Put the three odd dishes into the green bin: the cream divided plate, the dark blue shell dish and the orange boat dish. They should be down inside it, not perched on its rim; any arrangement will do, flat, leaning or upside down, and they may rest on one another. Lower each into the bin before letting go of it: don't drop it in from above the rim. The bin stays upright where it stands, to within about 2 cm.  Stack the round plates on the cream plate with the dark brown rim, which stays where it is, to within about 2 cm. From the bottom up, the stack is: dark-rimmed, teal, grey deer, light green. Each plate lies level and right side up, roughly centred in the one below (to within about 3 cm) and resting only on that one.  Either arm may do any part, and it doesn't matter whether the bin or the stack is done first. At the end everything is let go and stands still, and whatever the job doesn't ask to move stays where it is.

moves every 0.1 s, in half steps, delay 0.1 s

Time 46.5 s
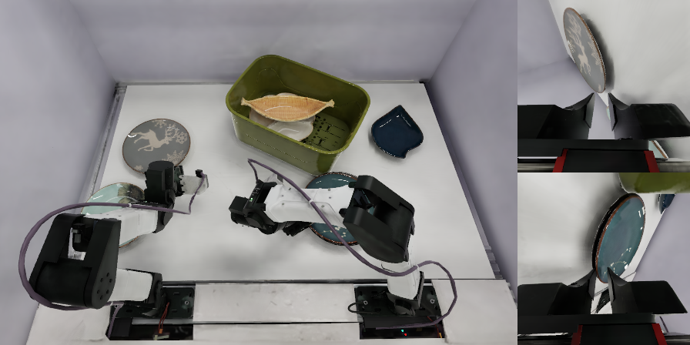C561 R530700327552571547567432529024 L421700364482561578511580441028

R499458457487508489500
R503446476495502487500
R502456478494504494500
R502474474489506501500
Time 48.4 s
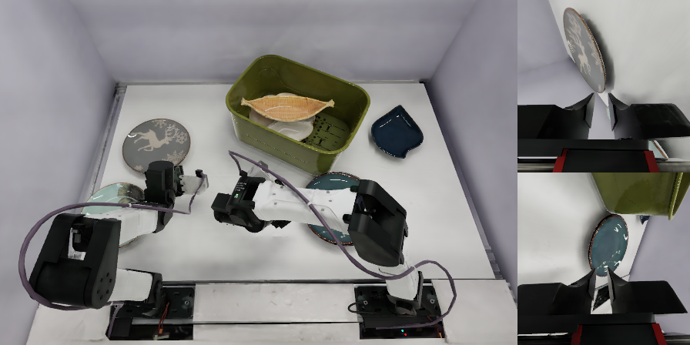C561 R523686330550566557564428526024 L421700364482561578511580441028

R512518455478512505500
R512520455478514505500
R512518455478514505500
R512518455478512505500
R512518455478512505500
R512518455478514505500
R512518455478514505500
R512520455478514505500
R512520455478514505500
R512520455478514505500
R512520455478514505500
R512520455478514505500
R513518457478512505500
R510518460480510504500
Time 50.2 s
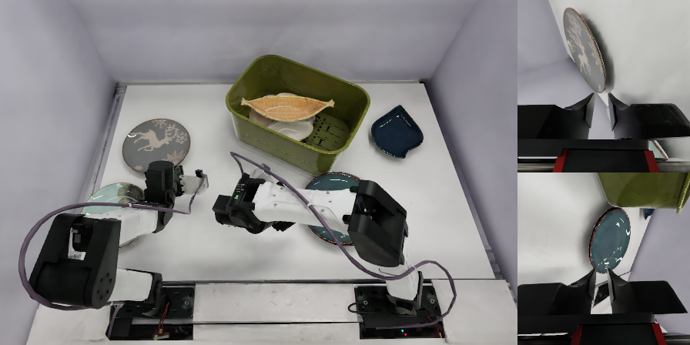C561 R524687328551567553565429527024 L421700364482561578511580441028

R504512475487506505500
R503512476487506505500
R503512476487506505500
R503512476487506505500
R503512476487506505500
R499508485483500507500 L502500512504502500500
R495502491481494511500 L505500525512504500500
R507500512482482517500 L501508543512504500500
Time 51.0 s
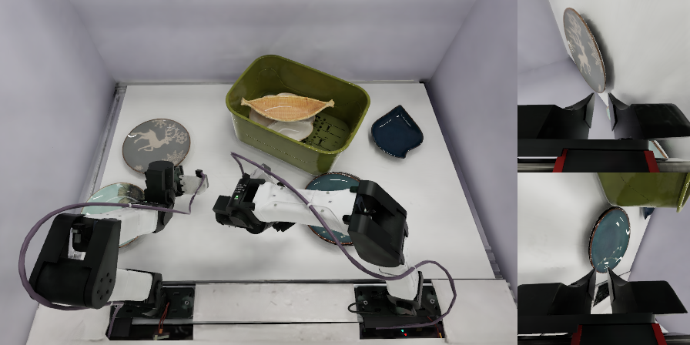C561 R524687328551567553565429528024 L421700364482560578511580441028

R517502532481472524500 L498518558509504500500
R540506544482468526500 L492520557504502500500
R549510555485466527500 L490508556504500500500
R548516554485462527500 L492504548
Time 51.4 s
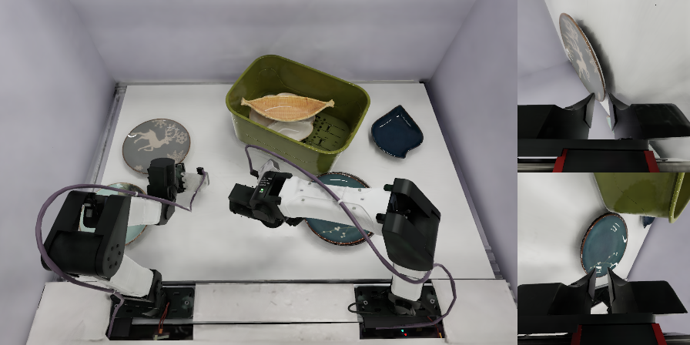C561 R531684332541572556565434537024 L420705370483560578510580441028

R544520551484460525500 L492506536
R538520552484458525500 L493506529
R534518554487458526500 L494504526504498500500
R533516557489454526500 L497508515502498499480
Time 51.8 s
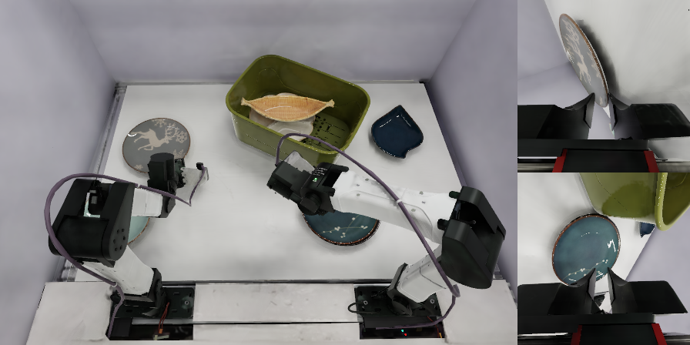C561 R545684339529576558564439547024 L420706374483560578510580441028

R533514557490450528500 L497512506502498499480
R528512560494448531500 L496514497502498499485
R523510563498446530506 L496508497503498501492
R520510566503444530505 L495508496503498501493
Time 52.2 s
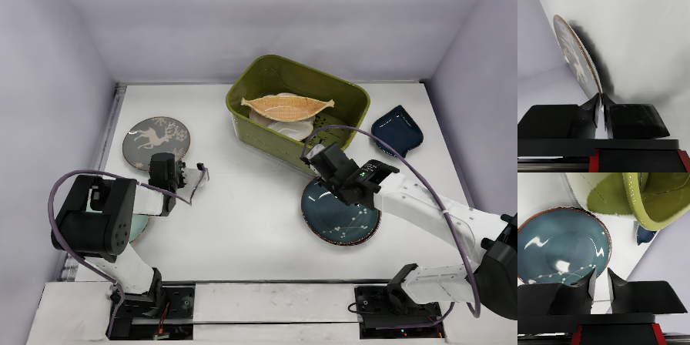C561 R559684345517580558562446557024 L420708374483562577510579439006

R516508567506442531500 L497506495
R518506570509444529500 L496488500505498502500
R517504573514444529500 L493468508510496501500
R514502572515444528500 L493452515514496504496
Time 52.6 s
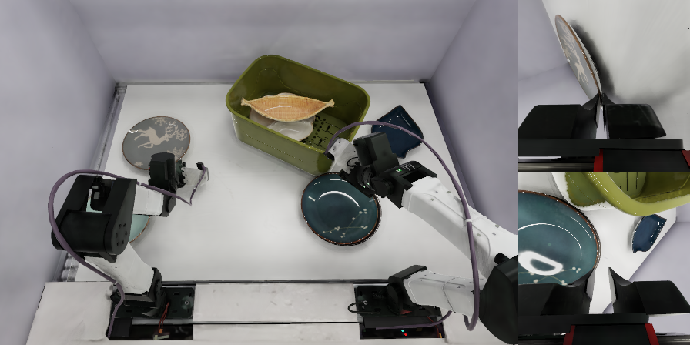C561 R570685352503581559558451565028 L420707374483561578510580440005

R514502572518448524500 L493424520518496504496
R514502572519450522500 L491396525523494504497
R515506574520452519500 L490372533530494504497
R501508561516458516500 L491382537530494504497
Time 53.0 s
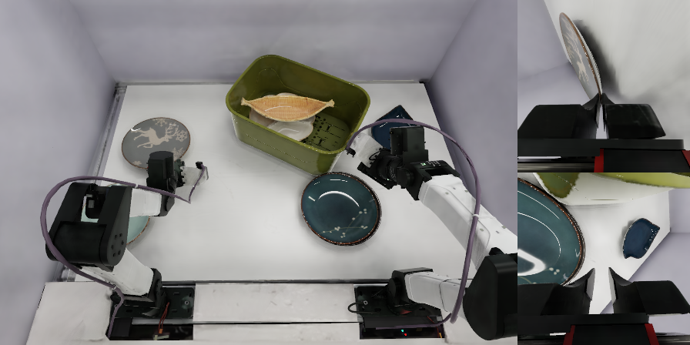C561 R581686358492579561553452570028 L420704373483562577510579439004

R506508565517460514500 L509388525533496502497
R512504571520462512500 L524398507533498502497
R531504581522464511500 L539404488530500502497
R536500587523468508500 L554414473530504500497
